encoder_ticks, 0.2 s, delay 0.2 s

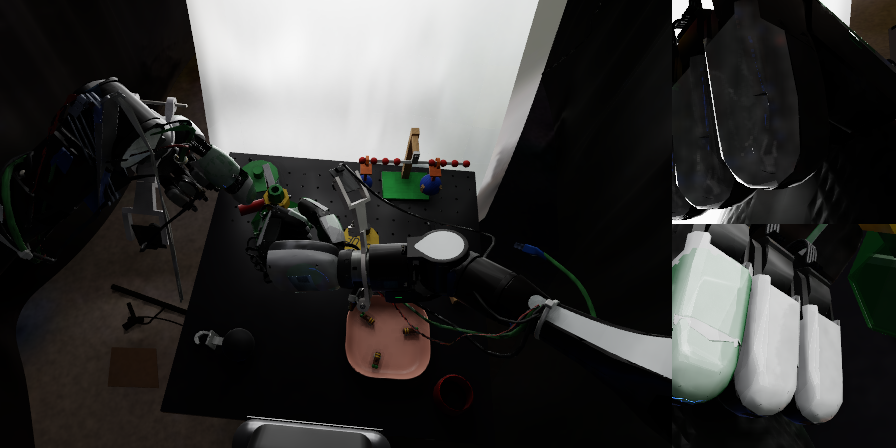R joints -18 -77 69 -85 39 -83, 477 75 178, 69 36 -63, 45 -89 -2, 36, tips 38 102 71, 40 41 76, 24 75 5, 40 72 -8, 55 71 -20. L joints -16 -67 72 -151 -83 153, 484 130 221, 12 -82 -55, 63 50 -60, 23, tips 19 -96 80, 18 -47 82, 14 -73 18, 31 -74 7, 48 -74 -3. Camera 138 -16 740, 51 3 -86, 7 -100 1
1838,1176,2838,1078,2495,1108,36,38,102,71,40,41,76,24,75,5,40,72,-8,55,71,-20,1867,1287,2870,335,1100,3787,23,19,-96,80,18,-47,82,14,-73,18,31,-74,7,48,-74,-3

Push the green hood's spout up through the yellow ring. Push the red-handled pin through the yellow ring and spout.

1837,1180,2834,1078,2499,1111,42,38,102,71,40,42,76,24,75,5,40,72,-8,55,71,-20,1863,1285,2876,341,1084,3788,28,19,-95,80,18,-47,82,14,-73,18,31,-74,7,48,-74,-3
